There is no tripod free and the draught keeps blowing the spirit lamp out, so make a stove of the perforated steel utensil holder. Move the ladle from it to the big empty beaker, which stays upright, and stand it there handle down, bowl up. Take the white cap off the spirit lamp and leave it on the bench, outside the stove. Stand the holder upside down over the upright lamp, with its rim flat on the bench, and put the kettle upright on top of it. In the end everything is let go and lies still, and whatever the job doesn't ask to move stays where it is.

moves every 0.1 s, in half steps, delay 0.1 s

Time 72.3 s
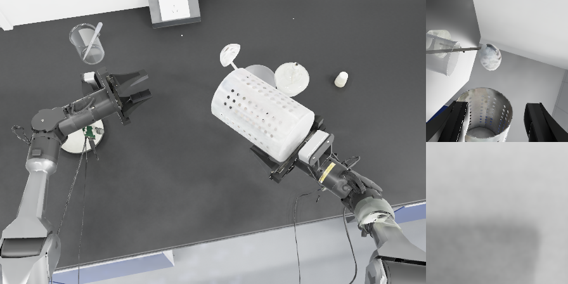C567 R537702338429511569570500572099 L466695363588500548488403522042

R579516515498524502500 L500522500500502510500
R579518515498524502500 L502524500500500510500
R576524516498522500500 L502528500498502510500
R576528518498520500500 L502530500498502510500
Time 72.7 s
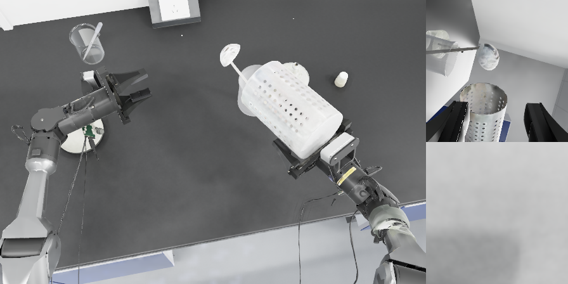C567 R551702340441510580580499560099 L466694363588500548488403521042

R570538519496518499500 L500526500498500510500
R565548520494516501500 L502524498498502510500
R557556521492514501500 L502522498498502510500
R551560520490512498500 L500518498500500510500
